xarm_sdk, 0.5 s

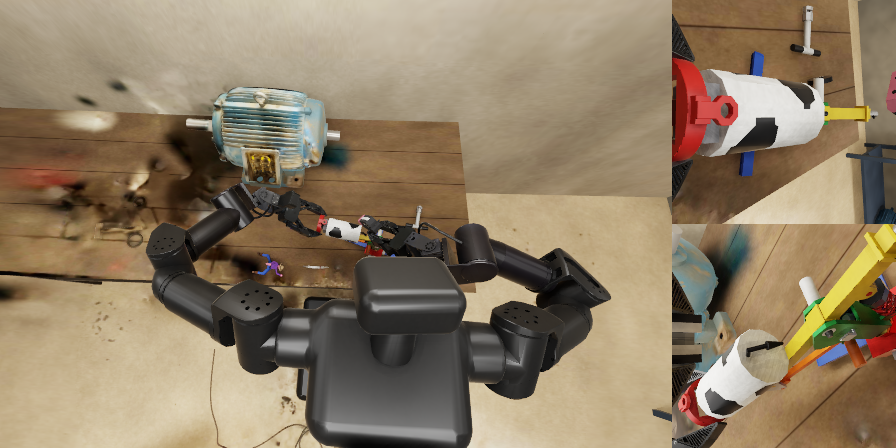R 306 -17 281, 44 55 -70, -78 63 0, 34. L 344 164 170, -14 -80 -59, -99 17 0, 68. Camera 50 92 1179, 29 2 -96, 8 -100 0
right.set_servo_cartesian([306.2, -16.9, 281.4, 180.0, 45.2, -128.8])
right.set_gripper_position(280)
left.set_servo_cartesian([343.7, 164.1, 169.6, 179.9, -53.9, -99.5])
left.set_gripper_position(558)

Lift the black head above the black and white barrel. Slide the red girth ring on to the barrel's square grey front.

right.set_servo_cartesian([306.4, -17.0, 281.3, 180.0, 45.2, -128.8])
right.set_gripper_position(0)
left.set_servo_cartesian([341.3, 160.5, 165.1, 179.1, -55.4, -98.4])
left.set_gripper_position(221)
